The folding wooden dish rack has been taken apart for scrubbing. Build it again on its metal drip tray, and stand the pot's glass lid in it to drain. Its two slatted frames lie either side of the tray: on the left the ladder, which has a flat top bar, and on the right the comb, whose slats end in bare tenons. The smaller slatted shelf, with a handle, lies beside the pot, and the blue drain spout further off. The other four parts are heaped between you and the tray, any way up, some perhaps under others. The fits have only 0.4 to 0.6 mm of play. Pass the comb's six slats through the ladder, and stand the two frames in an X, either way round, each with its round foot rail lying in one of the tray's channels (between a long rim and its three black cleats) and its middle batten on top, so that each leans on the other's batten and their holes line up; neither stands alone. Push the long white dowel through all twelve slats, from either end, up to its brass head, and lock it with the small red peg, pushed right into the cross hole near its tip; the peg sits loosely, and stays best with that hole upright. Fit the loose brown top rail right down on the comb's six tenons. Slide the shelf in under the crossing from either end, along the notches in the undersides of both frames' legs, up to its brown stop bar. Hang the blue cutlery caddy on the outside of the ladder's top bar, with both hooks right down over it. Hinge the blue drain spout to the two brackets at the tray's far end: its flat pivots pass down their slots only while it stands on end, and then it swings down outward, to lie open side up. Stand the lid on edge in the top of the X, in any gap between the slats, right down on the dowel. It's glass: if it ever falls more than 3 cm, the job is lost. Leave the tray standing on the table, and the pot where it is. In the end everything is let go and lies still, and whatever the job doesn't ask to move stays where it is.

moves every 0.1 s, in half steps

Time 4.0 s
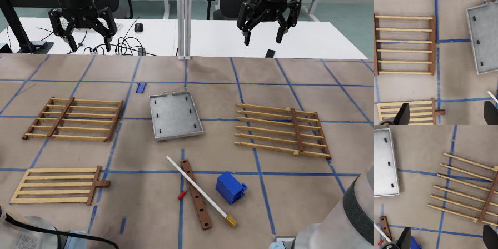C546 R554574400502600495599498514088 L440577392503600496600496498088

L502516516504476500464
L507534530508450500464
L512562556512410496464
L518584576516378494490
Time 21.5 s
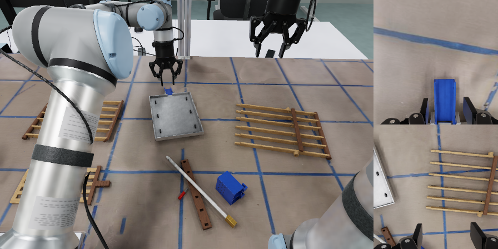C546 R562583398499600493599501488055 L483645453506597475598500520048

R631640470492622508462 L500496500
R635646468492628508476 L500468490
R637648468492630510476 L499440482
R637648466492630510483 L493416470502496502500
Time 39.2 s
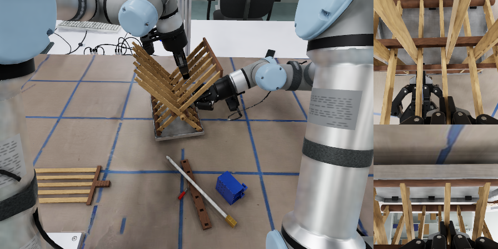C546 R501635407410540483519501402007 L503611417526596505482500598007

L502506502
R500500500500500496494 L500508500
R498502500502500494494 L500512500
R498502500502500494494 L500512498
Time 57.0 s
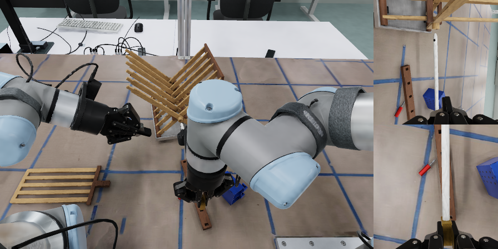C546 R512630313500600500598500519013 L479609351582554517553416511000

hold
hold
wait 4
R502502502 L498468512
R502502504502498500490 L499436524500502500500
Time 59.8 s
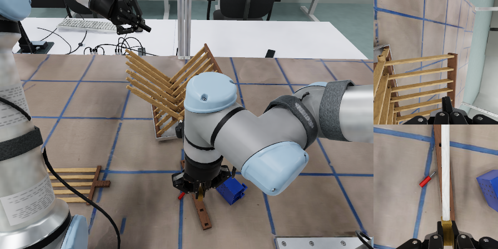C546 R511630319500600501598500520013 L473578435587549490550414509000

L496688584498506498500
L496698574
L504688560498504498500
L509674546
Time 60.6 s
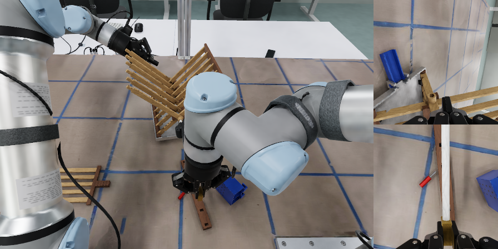C546 R510630319500600501598500520013 L477618446587548486549413509000

L555542456
L543526459
L529512463
L519504465
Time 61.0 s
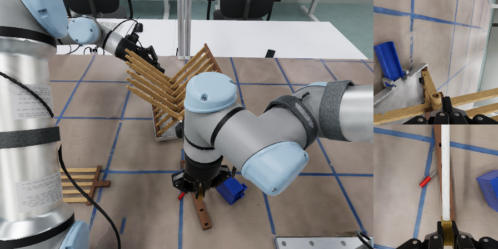C546 R510630319500600501598500520013 L482622441587548486549413509000

L511500476
L508498484
L506498490
L504498496
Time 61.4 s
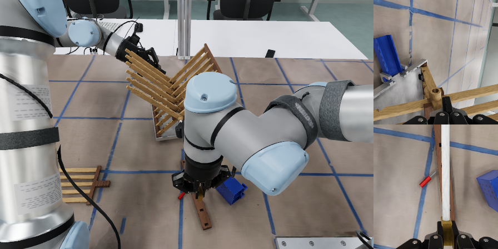C546 R510630319500600501598500520013 L483622439587548486549413509000

L502498498
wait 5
R498500510
R497500522
R493500532
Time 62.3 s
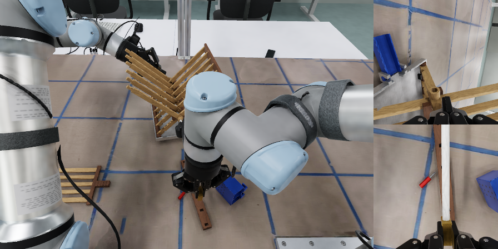C546 R510630320500600501598500519013 L483622439587548486549413509000

R491500542
R489500552
R488500560
R486500568
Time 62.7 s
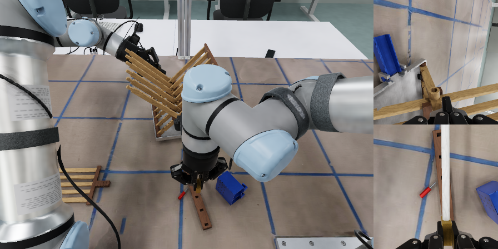C546 R510630324500600501598500519013 L483622439587548486549413509000

R484500572
R484500576
R484500578
R484500578
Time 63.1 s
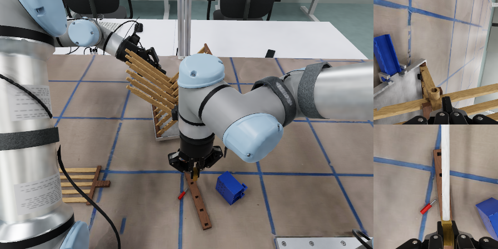C546 R508630333500600501598500519013 L483622439587548486549413509000

R484500580
R484500580
R484500580
R484502580
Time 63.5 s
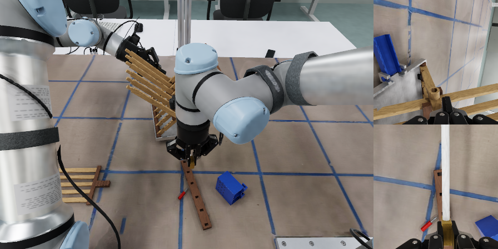C546 R506630343500600501598500519013 L483622439587548486549413509000

R484502580
R484502580
R484502578
R484500574
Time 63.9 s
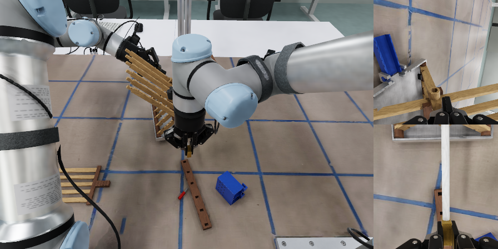C546 R504630353500600501598500519013 L483622439587548486549413509000

R486500570
R489500552
R493502534
R497502520
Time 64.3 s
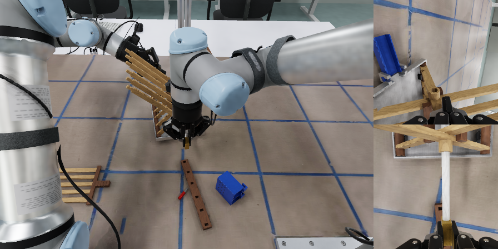C546 R502630359500600501598500519013 L483622439587548486549413509000

R498502510
R498500506502500494490
R500500504504500486490
R500500502505500480490
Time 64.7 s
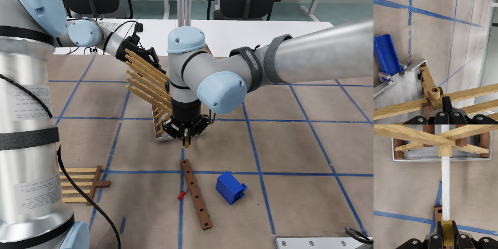C546 R502630360502600501598498519013 L483622439587548486549413509000

R500500502505500474490
R500500500507500468490
R500500500507500464490
R502500500509500460490
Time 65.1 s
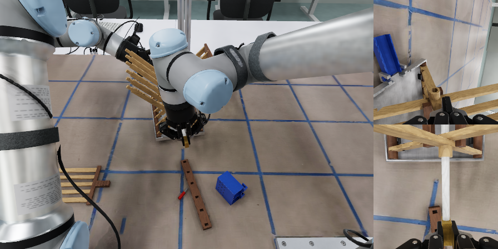C546 R502630361514599504597485519013 L483622439587548486549413509000

R502498500509500456490
R502498500509500456490
R502498500509500454490
R500498500509500454490
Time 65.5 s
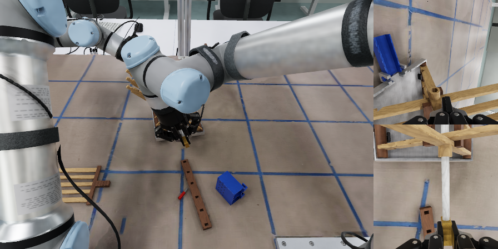C546 R503630361530595507593469518013 L483622439587548486549413509000

R500498500511500454490
R500500500511500454490
R500500500511498454490
R500500500509498458490
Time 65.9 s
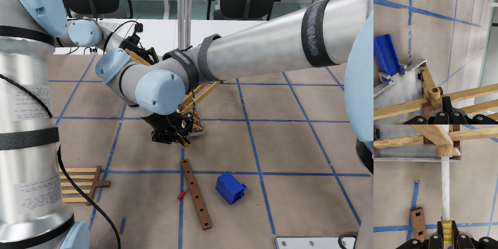C546 R503630361550586511585449516013 L483622439587548486549413509000

R500498500507498462490
R500498500507500468490
R500498500507500470490
R500500500505500478490
